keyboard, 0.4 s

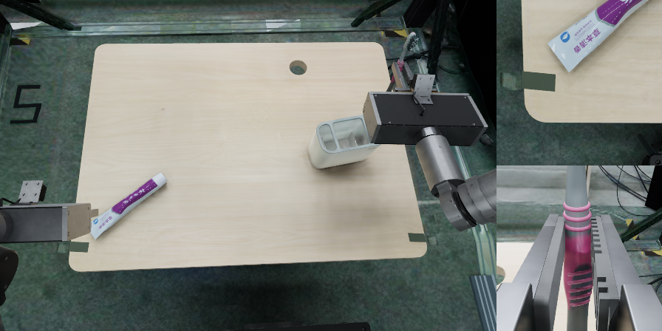R 302 531 394, 6 33 94, 100 -7 -4, 11. L -285 598 134, -2 95 30, 100 1 4, 92. Camera 807, 4 93 35, 100 -4 0

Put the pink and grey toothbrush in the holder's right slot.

R> d2 f21 s6 x11
